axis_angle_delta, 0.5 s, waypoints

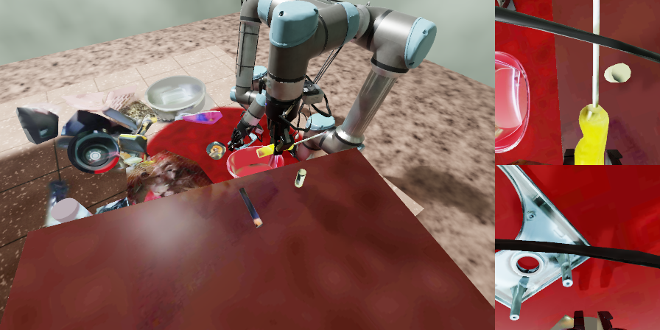R 335 19 43, 57 -11 -81, 35 93 12, 14. L 400 412 432, -1 0 -100, 33 94 -1, 28. Camera 693 720 874, -34 -53 -78, -84 55 0

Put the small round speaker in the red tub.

right position: 1.8 -0.8 -0.1; rotation: -0.74 -0.37 -0.55 0.3; gripper: 1.4
left gripper: 0.0
